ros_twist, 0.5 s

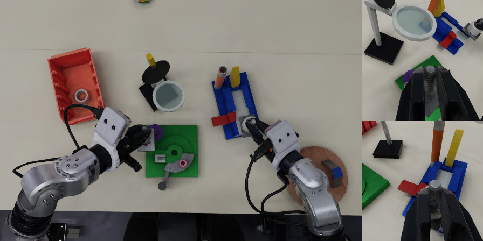R 305 -118 101, 73 55 -41, 60 -80 -2, 11. L 277 108 156, 55 -63 -55, -59 -76 28, 11. Camera 146 33 851, 21 0 -98, 2 -100 0

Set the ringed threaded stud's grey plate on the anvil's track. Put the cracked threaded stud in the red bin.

right_twist: {linear: {x: -0.001, y: 0.008, z: -0.006}, angular: {x: -0.02, y: 0.02, z: 0.04}}
right_gripper: {position: 0.000}
left_twist: {linear: {x: 0.143, y: 0.214, z: 0.035}, angular: {x: -0.01, y: 0.10, z: 0.83}}
left_gripper: {position: 0.000}
